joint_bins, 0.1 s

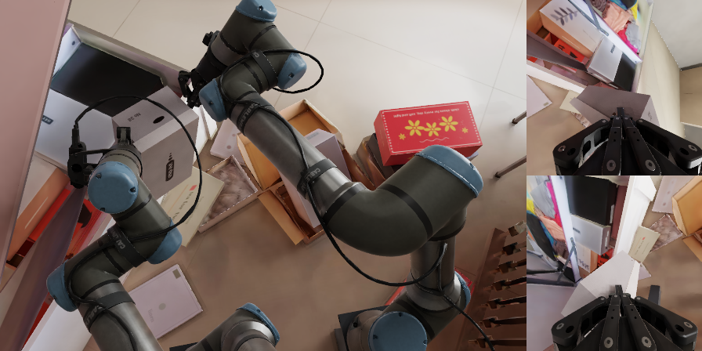R joints -61 -117 -70 -74 129 49, 610 144 651, -18 60 -78, -34 -78 -52, 0. L joints -62 -69 -121 -43 79 -55, 504 293 695, 62 13 -77, 78 -22 59, 0. Camera 52 63 1579, 35 -7 -93, -18 -98 0

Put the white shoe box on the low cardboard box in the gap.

128 126 132 129 129 128 1 127 126 131 127 131 125 0
